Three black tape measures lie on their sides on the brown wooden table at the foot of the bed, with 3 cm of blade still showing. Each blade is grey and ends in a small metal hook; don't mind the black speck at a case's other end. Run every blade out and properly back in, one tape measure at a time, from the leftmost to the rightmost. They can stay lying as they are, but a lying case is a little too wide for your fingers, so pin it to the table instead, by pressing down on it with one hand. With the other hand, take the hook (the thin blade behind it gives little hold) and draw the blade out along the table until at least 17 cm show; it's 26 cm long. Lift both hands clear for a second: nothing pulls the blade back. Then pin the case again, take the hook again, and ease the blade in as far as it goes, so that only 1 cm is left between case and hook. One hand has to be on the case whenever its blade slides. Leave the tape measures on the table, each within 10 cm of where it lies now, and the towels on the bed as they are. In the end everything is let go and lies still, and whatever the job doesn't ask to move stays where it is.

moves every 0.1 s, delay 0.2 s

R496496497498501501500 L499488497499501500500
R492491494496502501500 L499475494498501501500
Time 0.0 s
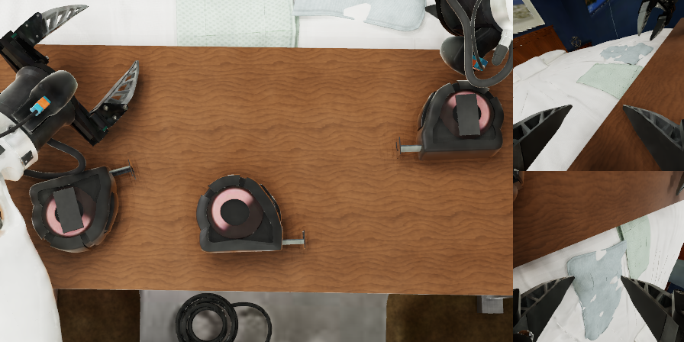C579 R543709341453581536420444522082e601660244 L456709328555538574563540433082e453695208

R478487486491505502487 L496468487497503502487
R466487479487508504487 L495469479494506503487
R458488475485508505482 L493476476493506503483e461498494
R460491475485508505489 L494481477493506503489e456496490
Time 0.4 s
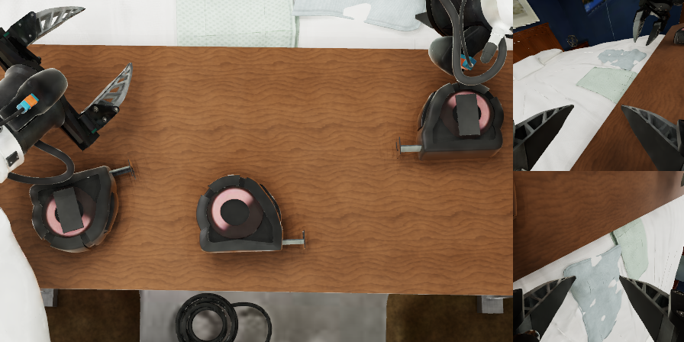C579 R538706337453583531424445534074e600660246 L456701324558542570560536429073e450694208

R459492475485508505484 L495491474492507504484
R459494475485508505489e490499514 L495491475493507503489
R458494475485508505484e491496514 L494494475492506503485e463490490
R462494476485508504489 L494495475492506503490e458486487
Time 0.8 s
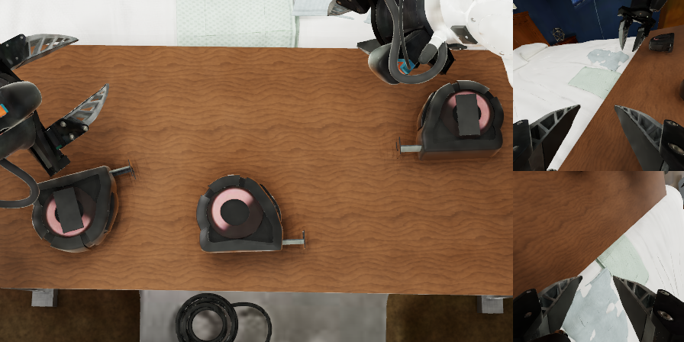C579 R522703327451585518434450556054e595662250 L454694314562552559552530420053e436693206

R461495475484508505490 L494499474492507504491
R460496474484508505495 L494499475492506503495
R459497473484508505500e489499511 L494499475492506503500e468483489
R459497472484508505500e490497511 L494500475492506503500e464479487
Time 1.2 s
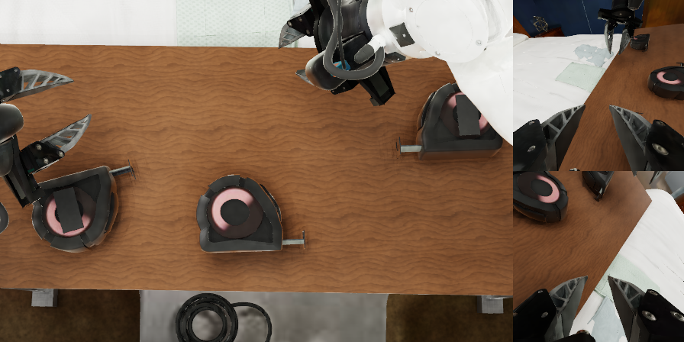C579 R507701318446584506446461575039e591662255 L451693303565560547543522412038e422688202

R463497476485509504500 L493504474491506504500
R461497475485509505500 L494504474492506503500
R459500473485508505500 L495504474492507502500e472475486
R459501472484508505500e484508503 L494507473491507503500e471472486
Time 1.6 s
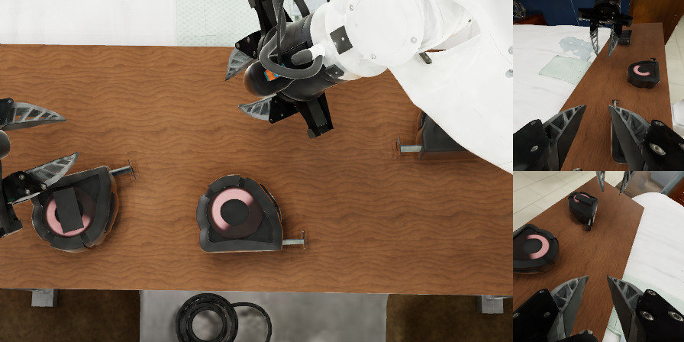C579 R492700308440580495460477589037e585663258 L449693293566568534535513407037e411682199

R463503474485508505500e486508502 L493511476492505503500
R469504479487507504500 L495513479493504502500
R477506484491505503500 L497513485495504501500e485481491
R484507489494503502500 L497514490496503501500e484480492
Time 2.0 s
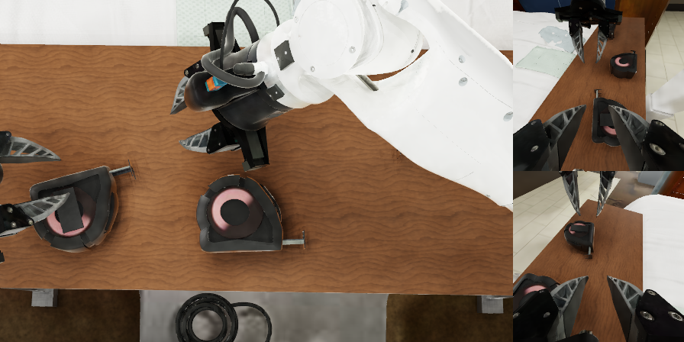C579 R477701298434574486473494596037e579667259 L447696284566573521526504404037e402673194

R493504495497501501500 L498510494497501501500
R497501498 L500504497
hold
hold
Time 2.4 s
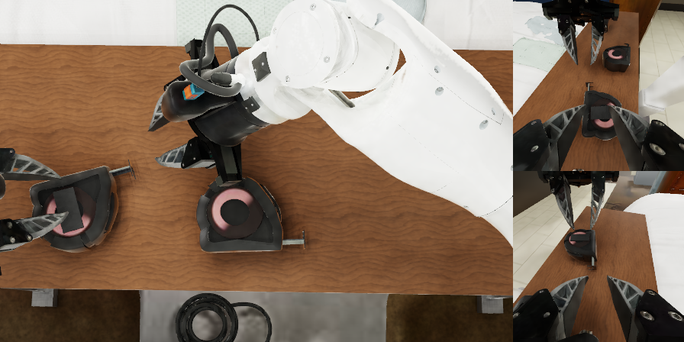C579 R472703295431571483477500597037e575671258 L446700280565574515523500403037e398668192

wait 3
R492504494 L504503497500499500500
R484507489500498500500 L507505493
R485512488 L506509493500499500500e496488487
R490515493 L504512495e491483489
R492516496 L501512495
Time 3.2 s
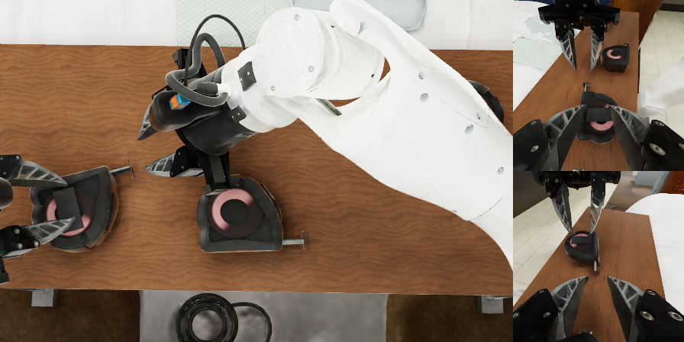C579 R468704292432571482475500597037e573672258 L448701279565574517525500403037e399668190

R492514497 L501508497
R492510498 L500506499e491487498
R494508498 L499505500e489483498
R495507498 L498505498
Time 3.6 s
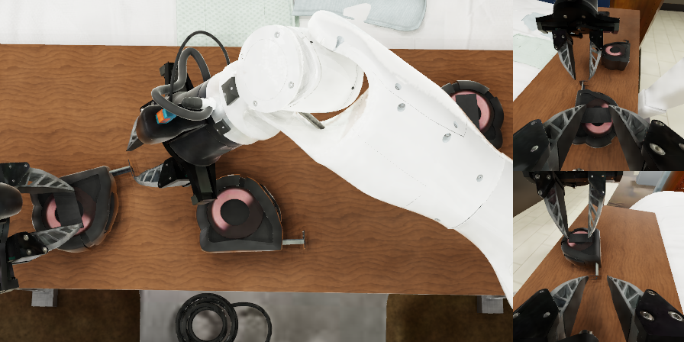C579 R465710291432571482475500597037e571674257 L449704278565574517525500403037e397664188

R496507499 L498504499
R497506499 L499504500
R497505499 L500505500e494491499
R498504499 L499505500e493489500
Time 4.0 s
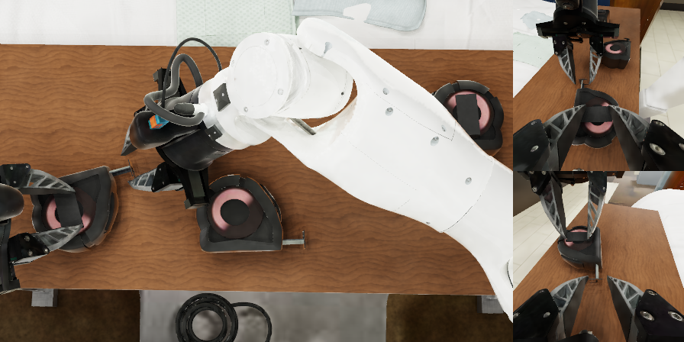C579 R463712290432571482475500597037e569675257 L448706278565574516525500403037e394660188

R499504500 L499506498
R500502501 L499505499
L499505499
L499505499
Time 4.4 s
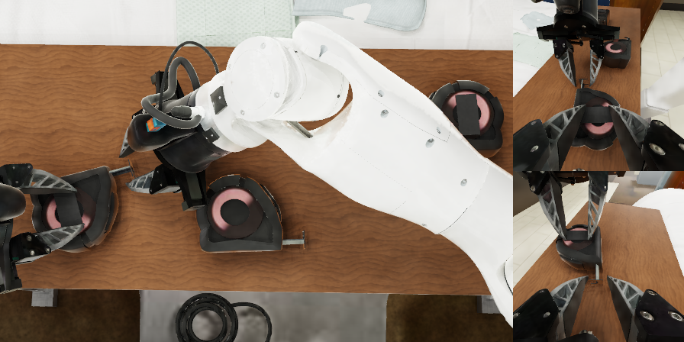C579 R462714290432571482475501597037e569675257 L449706278565574517524501403036e393658188

L498505499
L498505499
L498505499
L498505499
L498505499
L498505499
L498505499
L498505499
L498505499
L498505498
R500500500500500500462 L498505498
R500500500500500500462 L498505499
R500500500500500500476 L498505498
R500500500500500500487 L498505498
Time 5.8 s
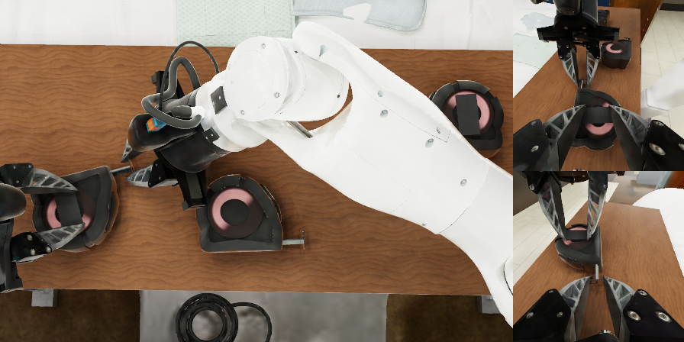C579 R462714290432571482475500597019e569675257 L449706278566573517524501403036e392658188

R500500500500500500487 L498505498
R500500500500500500487 L498505498
R510500502 L498505498
R520500505 L498505498
R531501508 L498505499
R536501510 L498505499
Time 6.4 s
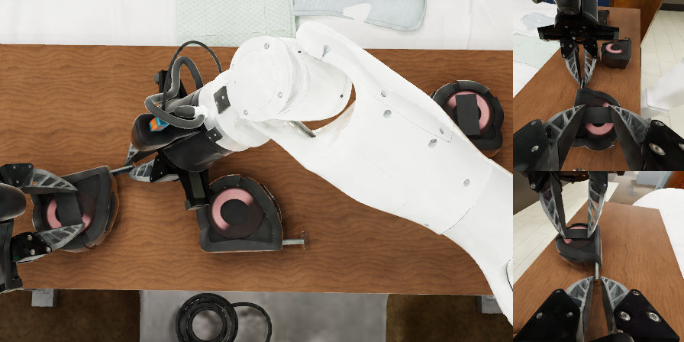C579 R464714291432571482475500597014e570675256 L449706278566573517524501403036e392658188

R539501510 L498505498
R525500507 L498505498
R525500507 L498505498e497494499
R531500508 L498505498e496493499
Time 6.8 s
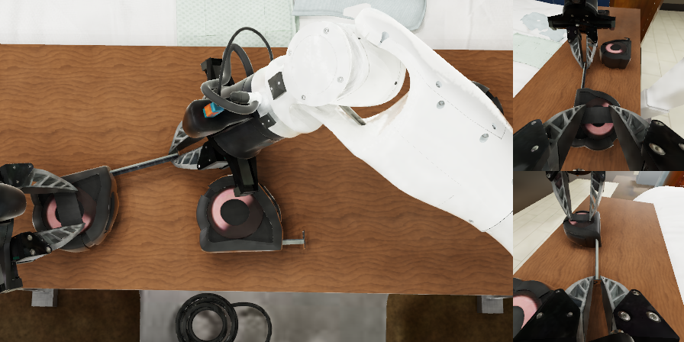C579 R476714294431571482475500597014e579673254 L449706278566573517524501403036e392658188

R539500511 L498505498
R526500507 L498505498
R526500507 L498505498
R531500508 L498505498
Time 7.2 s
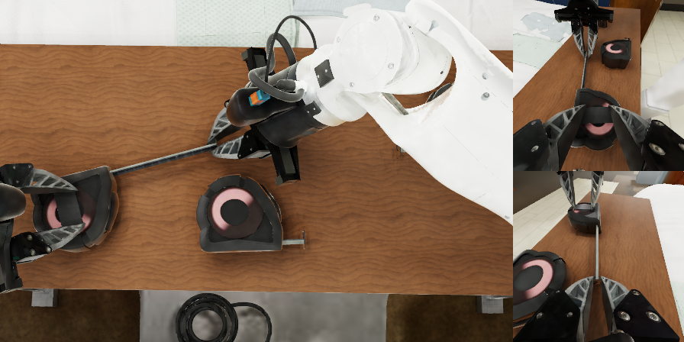C579 R487714297432571482475500597014e585670252 L449706278566573517524501403036e391656188

R528500508 L498505499
R519500505e513489500 L498505499
R515500504e512488501 L498505498
R512500504500500499523 L498505498
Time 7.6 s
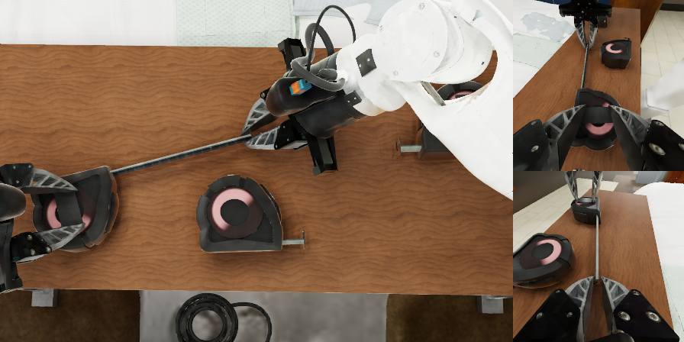C579 R496714299431570482475500597014e589668250 L449706278566573517524501403036e391656188

R506500502500500500523 L498505498
R503500501500500500519 L498505498
R502500500 L498505499
L498505499
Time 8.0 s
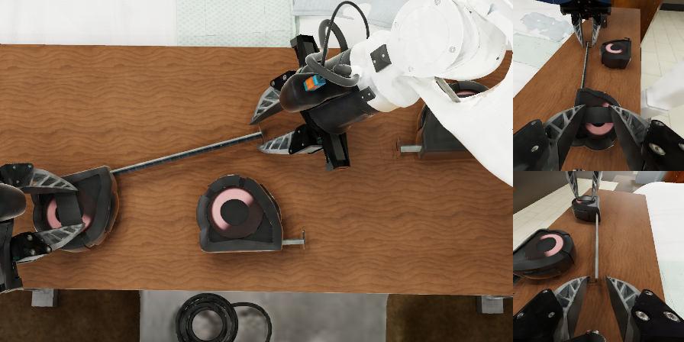C579 R499714300431570482475500597034e592665250 L449706278566573517524501403036e391656188

L498505498
L498505498
R501492500 L498497498
R501484500 L498490498
R501475502 L499483500
R502472502 L499481501
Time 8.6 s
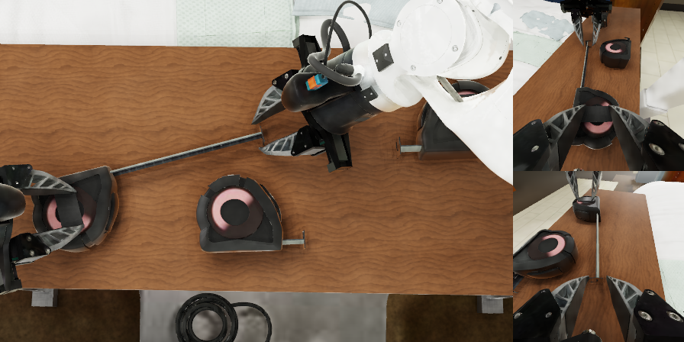C579 R500712299432571482475501597035e592665250 L449706278565574516525500403036e391656188

R501481502 L499489501e497493500
R500493501e504493503 L500496501e497494499
Re503495502
hold
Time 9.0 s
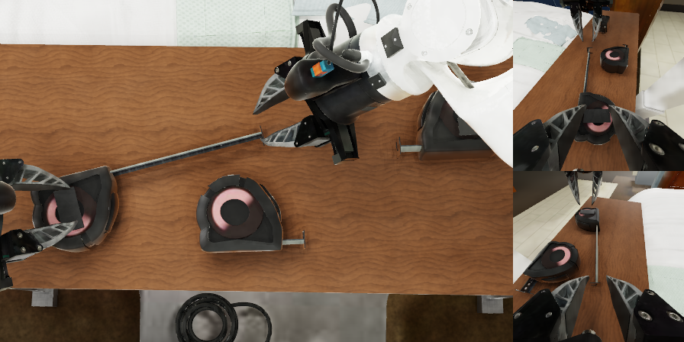C579 R500704300431570482475500597035e594662252 L448700278565574517525500403036e391655188

hold
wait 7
R500506500 L500507500500499500500
R499513499 L500514499
R499519498 L500515498
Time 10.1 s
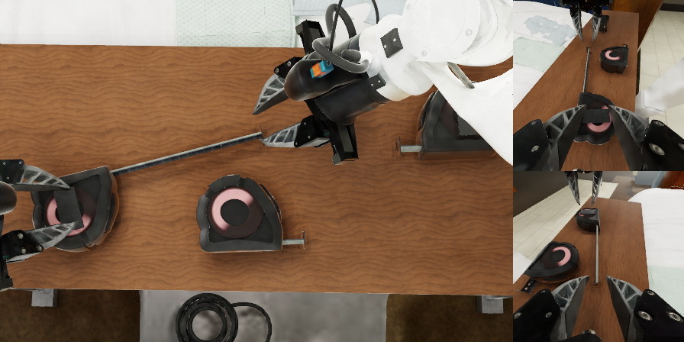C579 R500704300431571482475500597035e594662252 L448701278565574517525500403036e390654188

R497520498 L500512499
R498517498 L499509500
R498513498 L499508500
R499508499500500500489e501498502 L499507501
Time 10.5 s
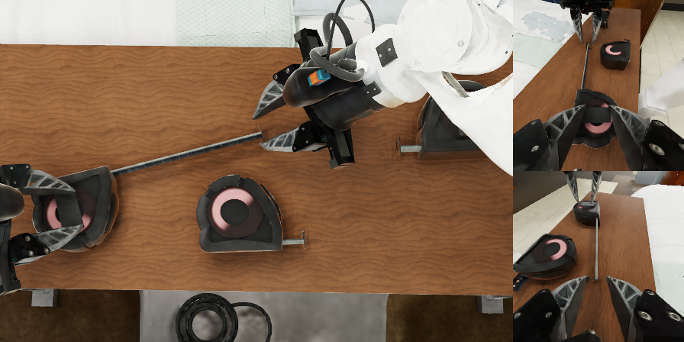C579 R500711300432571482475500597035e594663251 L449705277565574517525500403036e391654188

R499505499500500500489e501496502 L499506500
R501502500500500500468 L499505500
R500501501500500500474 L498505500
R500501500500500500487 L498505500
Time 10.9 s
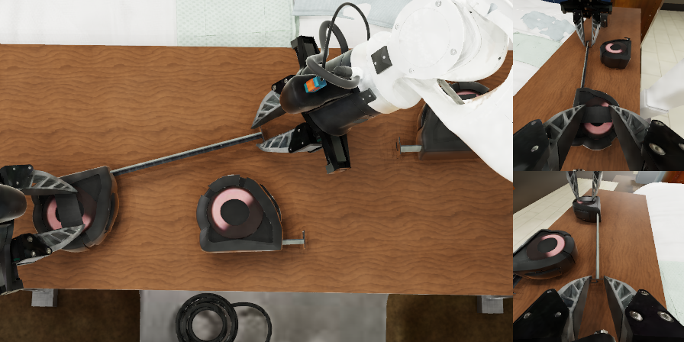C579 R499714299431571482475500597020e593663251 L449706278565574517525500403036e391655188

R500501500500500500487 L498505499
R500501500500500500487 L498505499
R492501498 L498505499
R484501496 L498505499
R472500492 L498505499
R466500490 L498505499
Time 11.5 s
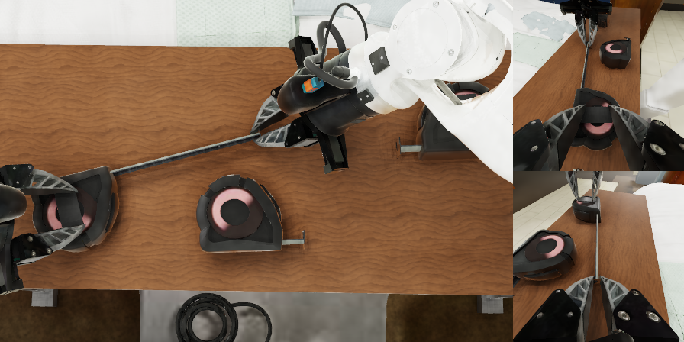C579 R498714299431570482475499597013e593663252 L449706278565574517525500403037e391655188

R469500491 L498505499
R469500491 L498505499
R465500489 L498505499
R467500490 L498505499
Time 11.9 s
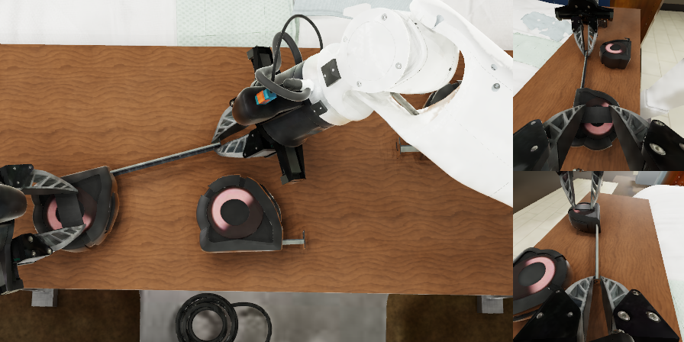C579 R486714296431571483475499597013e587666254 L449706278566574517525500403037e391655188

R467501490 L498505499
R465501489 L498505499
R470501491 L498505499
R474501492 L498505499
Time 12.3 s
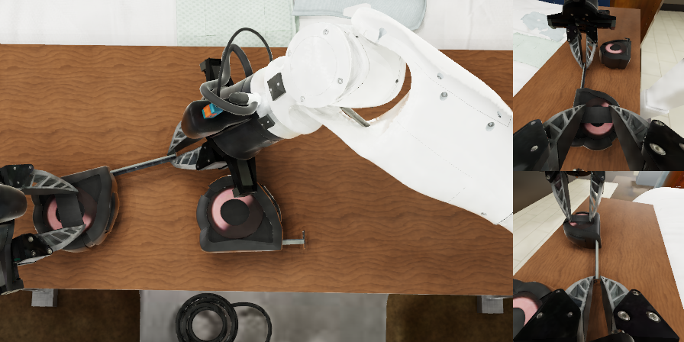C579 R473713293431570483475499597013e580669257 L449706278566574517525500403037e391655188

R475501492 L498505499
R478501493 L498505499
R483501495 L498505499
R489501496 L498505499
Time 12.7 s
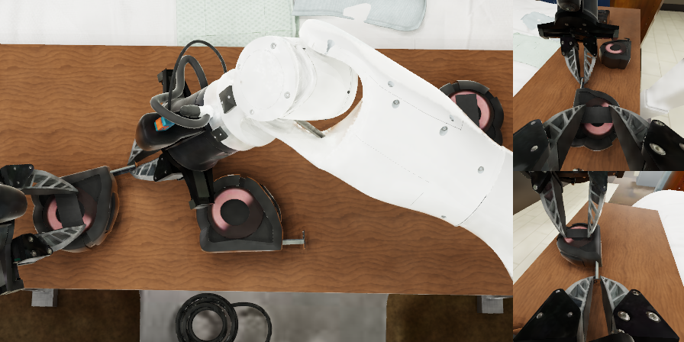C579 R463713290431570483475499597013e573671259 L449706278566574517525500403037e391655188

R492502497 L498505499
R495502498 L498505499
R497502499 L498505499
R499502500499500499514 L498505499
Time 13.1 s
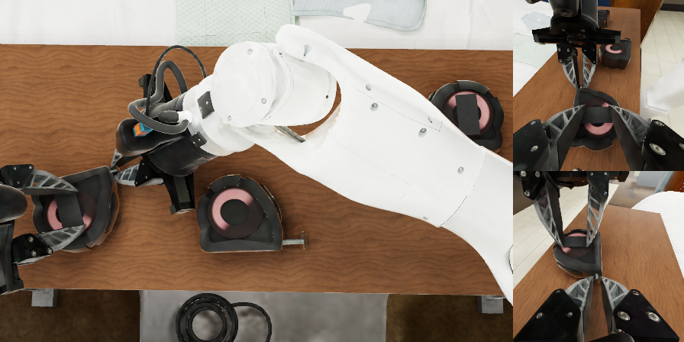C579 R459713289431570482474499597013e569672260 L449706278566574517525500403037e391655188

R500502500499500499509 L498505499
R500501499500500499507 L498505499
L498505499
L498505499
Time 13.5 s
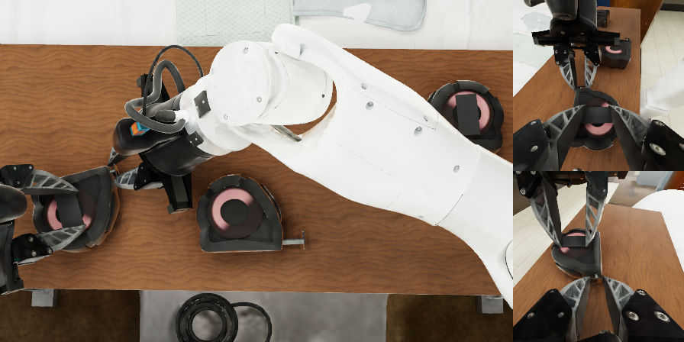C579 R458714289432571482475500597022e569672260 L449706278566574517525500403037e391655188

L498505499
R504498502 L498503499
R509495503 L498501499
R511488504500500500514 L498495499
R511483504500501500514 L498489500
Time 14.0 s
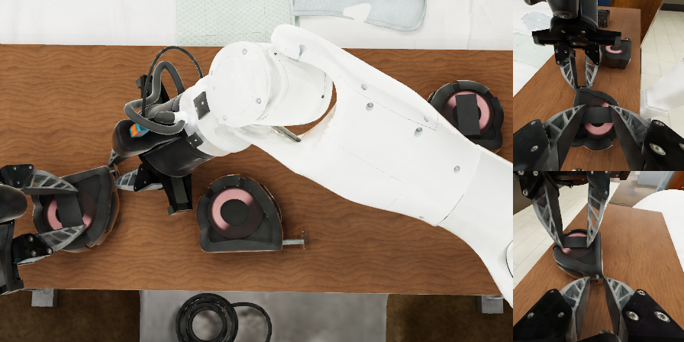C579 R459713289432571482474500597022e569671261 L449706278565574517525500403037e391655188

R509480503500501500509 L498485500
R508480502 L496485499
R505487502 L497491499
R503495502 L498497500
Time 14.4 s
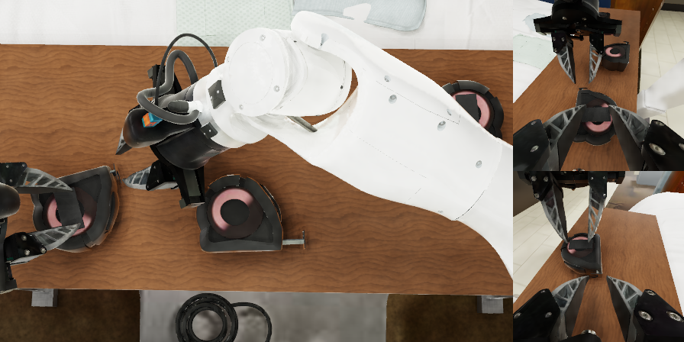C579 R462707290432571482475500597036e572669261 L448702277565574517525500403036e391654188

hold
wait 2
R507489498 L505498500
R513479495500501501500 L510496500500501500500
R529476490501504501500 L525495500501505500500
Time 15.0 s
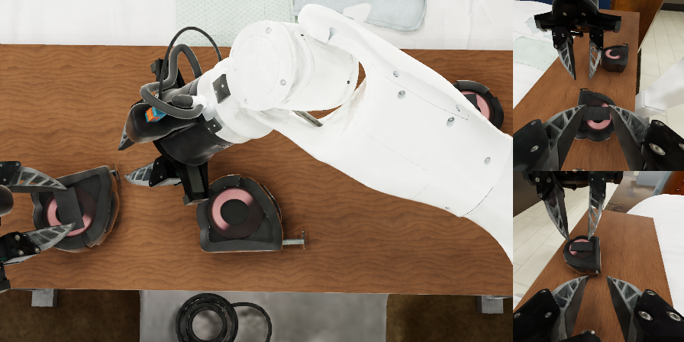C579 R464704290432571482475500597036e574668261 L448700277565574517526500403036e390654188

R544480484500506500500 L537495500500506500500
R553489481500507499500 L544497499500507500500
R555495481500507499500 L544498499501508500500
R556501479499507499500 L545499499500508500500
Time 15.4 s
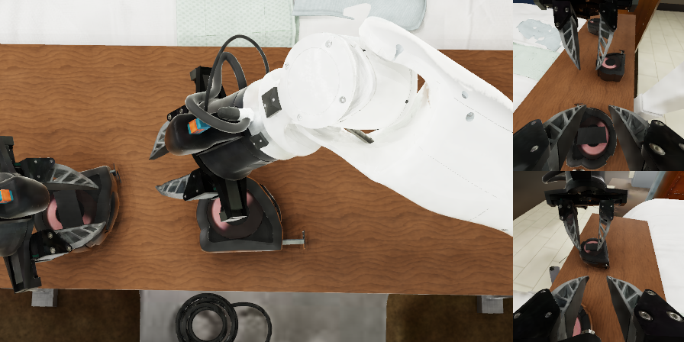C579 R476695285430570486480500598036e586666255 L458699277565574514521500402036e388654194

R557504479500508499500 L545499499500508500500
R557509479500508499500 L544501499500508500500
R557513478499507499500 L544502499501508500500
R550521480498506498500 L539502500501507500500
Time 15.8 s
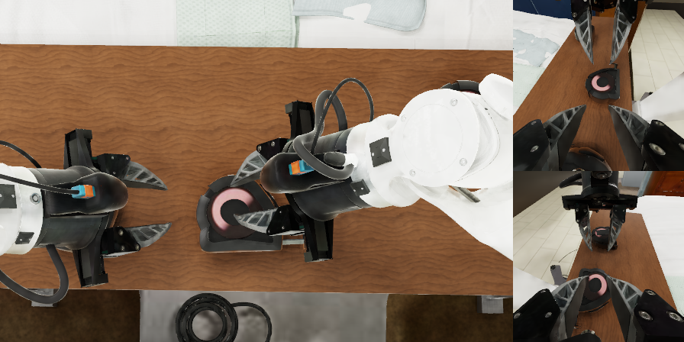C579 R496693276429570493489499599036e604660237 L476699277567574507511499401036e385654208

R544526482498506497500 L534502501501506500500
R528525487498504498500 L521503501501503500500
R517523491498502498500 L511503501
R506513496 L503502501
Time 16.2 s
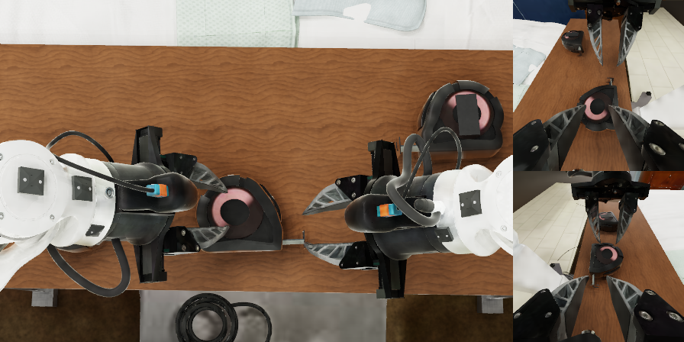C579 R513700270428570499497499600036e616646219 L490700276567574502503500400036e389662220

R503505498
R501501500
hold
hold
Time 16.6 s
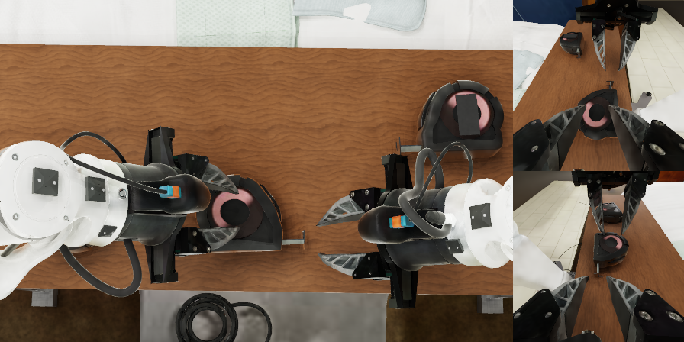C579 R516704268429570498498500600036e617644217 L492701276567574502502500400036e391664222

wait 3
R495507500 L503506500
R489513500 L506511500
R485516499 L505511498
R486516500 L502509499
R489514500 L501508499
R492510500 L501507499
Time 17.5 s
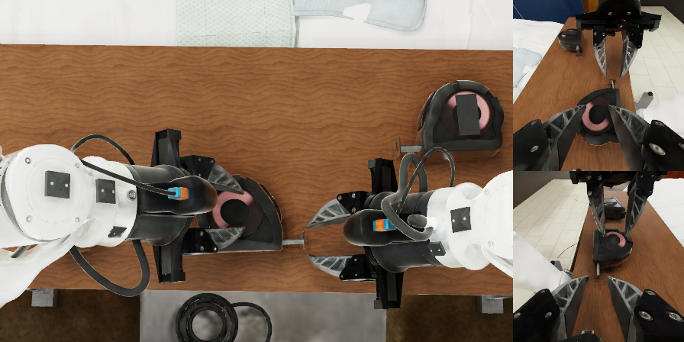C579 R513710268430571499498500600036e615649218 L493704276567575502503501400036e392665222

R495506500501499500488 L501506499
R498503501501499500488 L500506499
R498500500500500500468 L500505499
R499500500500500500474 L499505499
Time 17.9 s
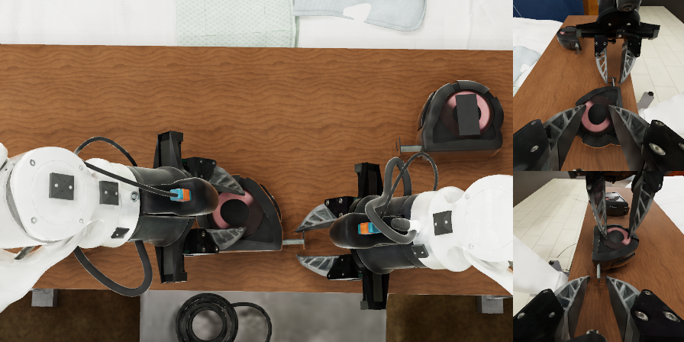C579 R511714268430571499498500600029e614653219 L494706277567574502502501400036e392666221

R498500496499499501486 L499505498
R498500496499499501487 L499505498
R498500496499499500487 L499505498
R509500496 L499505498
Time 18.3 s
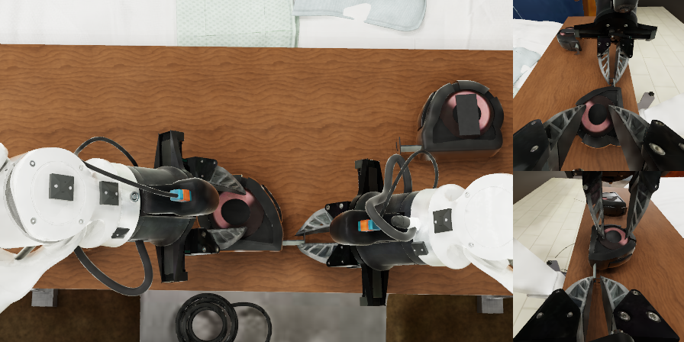C579 R511714269429571500499499600013e614653219 L494706277567574503502502400036e392666221

R519500497 L499505498
R531500498 L499505499
R536500498 L499505499
R539500500 L498505499
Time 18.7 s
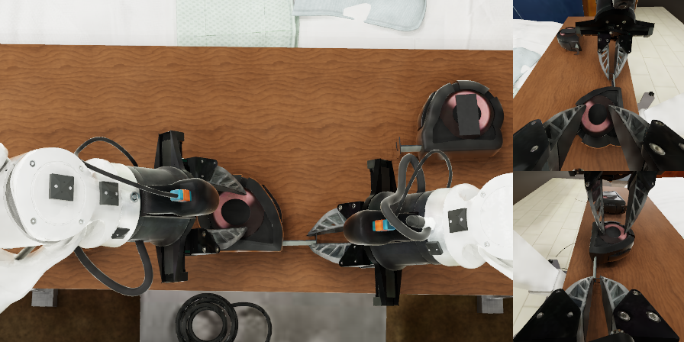C579 R515714269429571499498499600013e616648217 L494706277567574502502501400037e392666221

R525500501 L498505499
R526500501 L498505499
R532500502 L498505499
R540500503 L498505499
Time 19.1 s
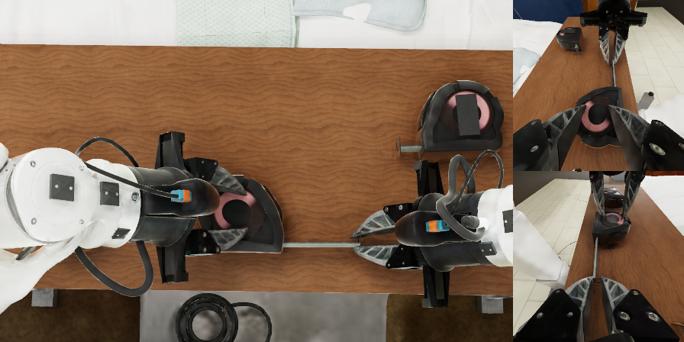C579 R527714268429570498497500600013e619636215 L494706276567574502502501400037e392666221

R528500503 L498505499
R528500503 L498505499
R532500504 L498505499e498496503
R528500504 L498505499e497496503
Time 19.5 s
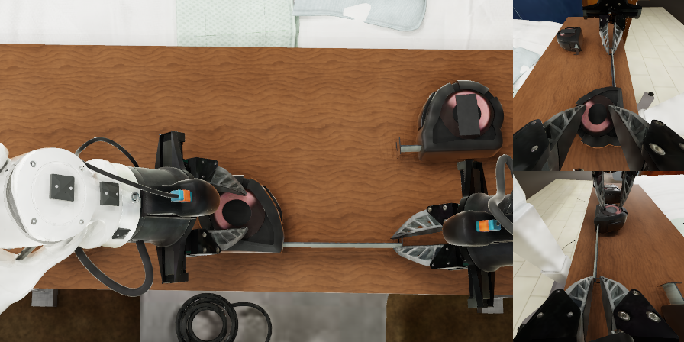C579 R538713268429570498497500600013e621626214 L494706276567574502502501400037e392666221

R520500504 L498505499
R517500504 L498505499
R512500504501501499524 L498505499
R506500504501501499524 L498505499
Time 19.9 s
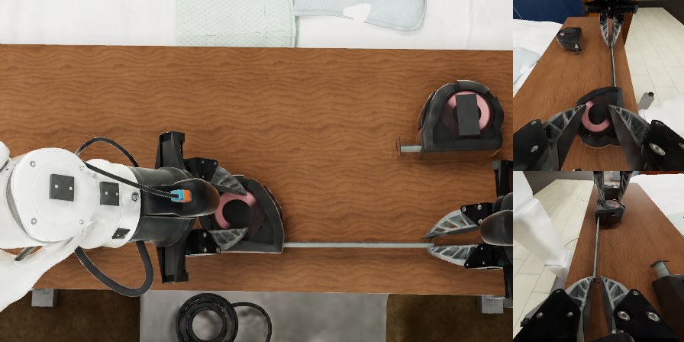C579 R547713268429570498497500600013e621620214 L494706276568574502502501400037e391665222

R503500504501501500519 L498505499
R502500503 L498505499
R502500503 L498505499
R501500504 L498505499
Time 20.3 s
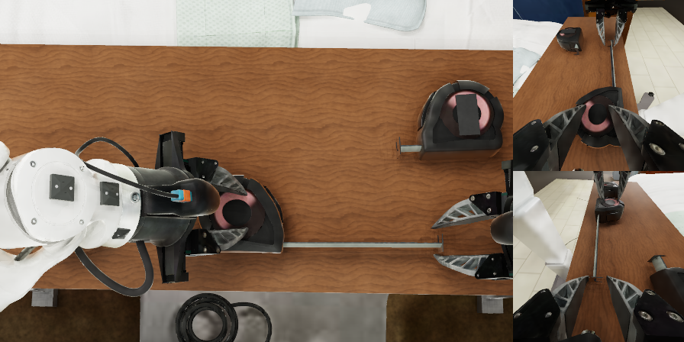C579 R549713268429570498497500600036e621618214 L494706276568574502502501400037e391665222

R501500503 L498505499
R501492502 L498497499
R500484501 L498490499
R501476501 L499483499
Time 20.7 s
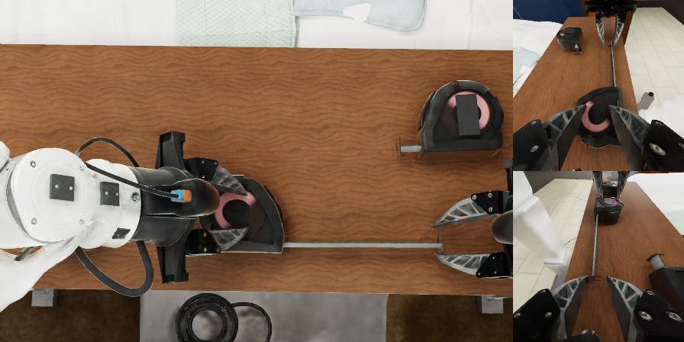C579 R549713269429570499498500600036e621617214 L494706276567574502502501400037e391665222

R503472502 L500480500
R503482501 L500487500
R502494501 L500495500
R500499500
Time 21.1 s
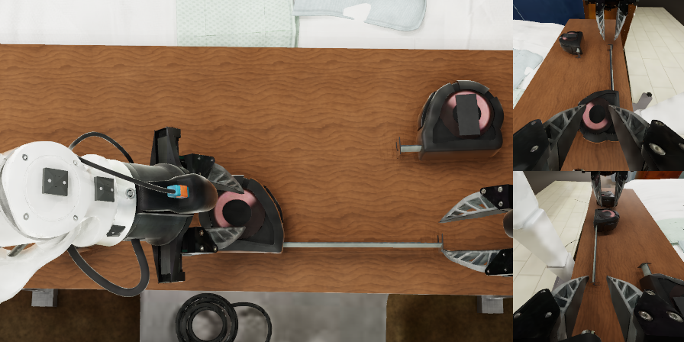C579 R549704269429570499498500600036e620610214 L493701276567575502503500400036e391664223

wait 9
R499502497 L501502499499501500500
R499505494 L501504497
R499509494 L501508499
R500511495 L500511499
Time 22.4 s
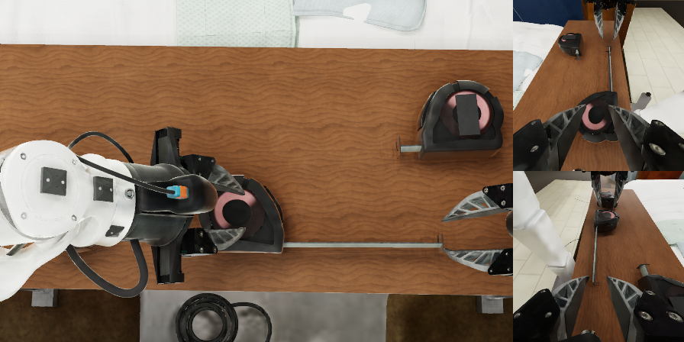C579 R549704269429570499498499600036e620609213 L494701276567574501502500400036e391664223

R498515497 L500511500
R498519499 L500511500
R497517499 L500509501
R497513499 L499508500
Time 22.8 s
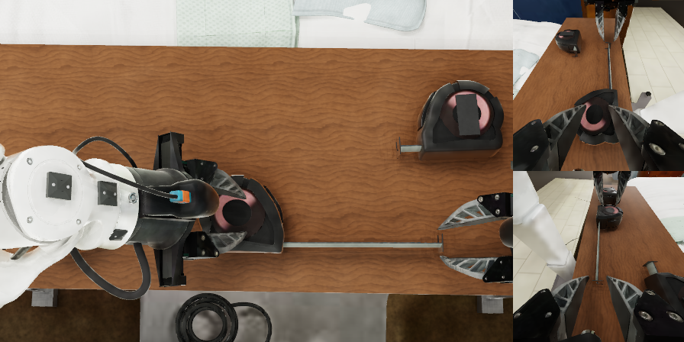C579 R549708267429571499498499600036e620611214 L494704275567574501501500400036e391664222

R499508500499500500488 L499507501
R500505500499500500488 L499507501
R500503500500500500468 L500505501
R500502500500500500475 L500504500
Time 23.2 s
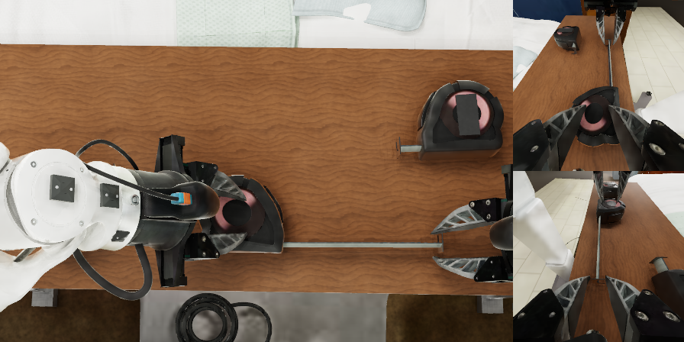C579 R548713267429571498498500600028e621616214 L494706275567574501501500400036e391665222

R500502499500500500487 L499504500
R500501499500500500487 L499504500
R501501499500500500487 L499504500
R492501499 L499504500
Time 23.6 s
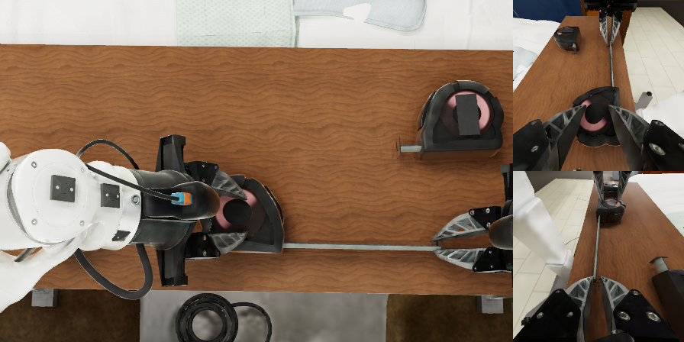C579 R548713267429571498498500600013e621617214 L494707275567574501501500400036e391665222

R484501499 L499504500
R471500499 L499504500
R463499499 L498504500
R466499499 L498504500
R466499499 L498504500
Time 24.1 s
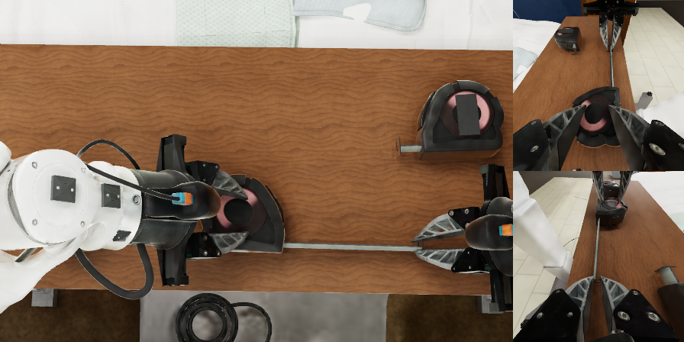C579 R541714267430571498498500600013e621622214 L494706275567574501501500400036e391665222

R463499499 L498504500
R465499498 L498504499
R465499498 L498504499
R463500498 L498504500
